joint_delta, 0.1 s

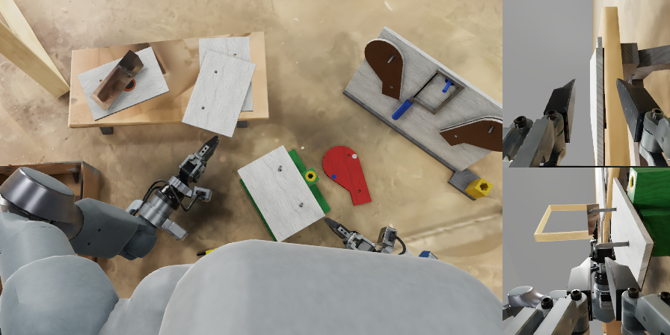R joints -83 48 -14 67 96 -10 -68, 202 -128 162, 56 83 0, 0 0 -100, 14. L joints 33 -54 95 -60 4 15 -83, 370 158 130, 85 -53 -1, -1 0 -100, 36. Camera 103 41 1190, 20 2 -98, 11 -99 0

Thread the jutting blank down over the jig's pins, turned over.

R500500500500500500500499 L496484493520496492512499
